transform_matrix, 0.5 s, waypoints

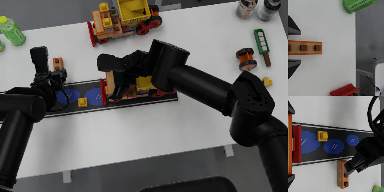R 524 116 106, 3 64 -76, 100 -4 1, 95. L 611 298 70, 65 -1 -76, -2 -100 0, 45. Camera 140 51 1113, 30 -5 -95, -16 -99 0
right matrix: 0.018 0.999 0.034 0.524 0.764 -0.035 0.645 0.116 0.646 0.014 -0.764 0.106; gripper: 0.095
left matrix: 0.764 -0.017 0.645 0.611 -0.014 -1.000 -0.009 0.298 0.645 -0.002 -0.764 0.070; gripper: 0.045

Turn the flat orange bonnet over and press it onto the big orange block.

right matrix: 0.024 0.999 0.032 0.523 0.768 -0.039 0.639 0.114 0.640 0.009 -0.768 0.097; gripper: 0.054
left matrix: 0.763 -0.016 0.646 0.612 -0.014 -1.000 -0.008 0.298 0.646 -0.004 -0.764 0.070
